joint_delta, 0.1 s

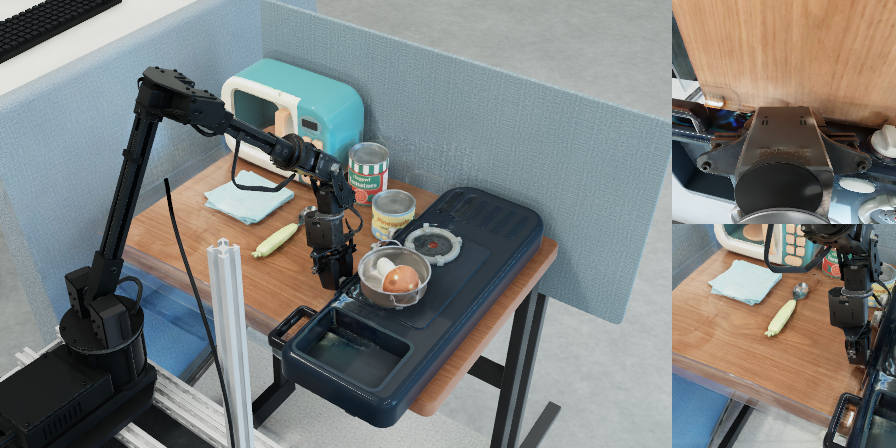R joints -14 24 15 -19 58 -98, 306 -124 32, -20 -28 -94, 97 6 -22, 26. Camera -431 -683 841, 63 48 -61, 61 -79 1

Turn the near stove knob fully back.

R519583388482654476489
